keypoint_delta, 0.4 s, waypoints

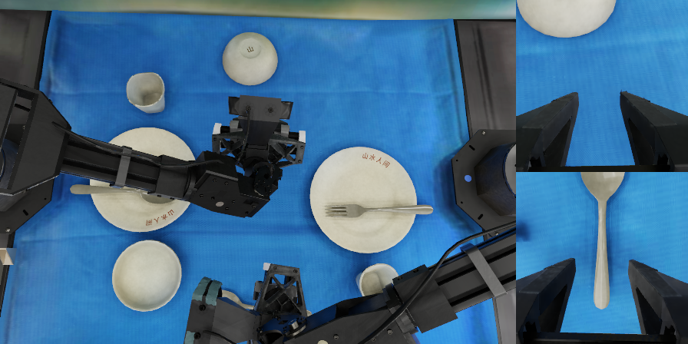R 20 586 -87, -18 98 2, 15 1 99, 37. L 18 605 246, 9 58 81, 100 -2 -9, 29. Camera 678, 2 97 24, 100 -2 0

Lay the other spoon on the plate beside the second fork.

R500500500499500495500500504 L490505515486498508477496500
